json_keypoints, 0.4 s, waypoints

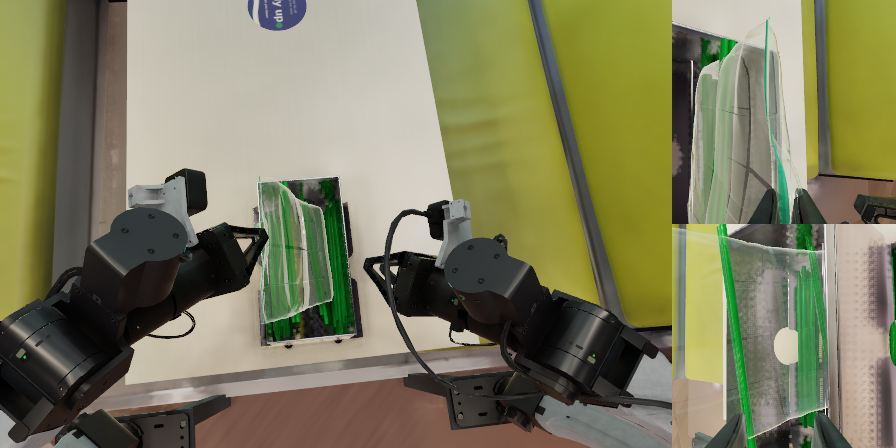R 195 -87 244, 49 59 -65, -1 -73 -68, 28. L 235 64 286, 49 -61 -62, -1 -72 70, 8. Camera 89 10 826, 27 -8 -96, -11 -99 5
{"right": {"points": [136.3, -157.4, 321.4, 195.2, -69.3, 260.1, 194.5, -104.5, 227.6]}, "left": {"points": [176.6, 137.5, 360.3, 235.1, 54.2, 295.3, 235.4, 74.4, 275.7]}}

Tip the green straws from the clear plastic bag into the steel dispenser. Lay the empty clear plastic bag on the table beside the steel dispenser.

{"right": {"points": [137.4, -156.9, 321.2, 195.6, -69.0, 259.0, 194.8, -104.5, 226.7]}, "left": {"points": [176.7, 134.9, 377.2, 233.2, 55.3, 306.7, 233.3, 69.9, 293.1]}}
